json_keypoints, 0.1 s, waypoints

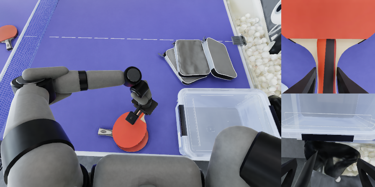R 226 -526 283, 0 1 -100, 100 7 0, 89. L 285 9 87, 0 1 -100, 57 82 1, 30. Camera 49 12 775, 42 2 -91, 4 -100 0
{"right": {"points": [225.3, -526.9, 403.1, 171.1, -529.7, 282.9, 280.2, -522.6, 283.2]}, "left": {"points": [285.5, 7.5, 206.9, 299.6, 29.1, 87.1, 271.3, -11.8, 86.8]}}

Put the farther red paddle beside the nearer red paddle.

{"right": {"points": [225.2, -526.4, 402.7, 171.0, -529.4, 282.6, 280.0, -522.1, 282.9]}, "left": {"points": [273.3, -0.1, 206.9, 279.3, 7.6, 86.9, 266.5, -7.7, 86.9]}}
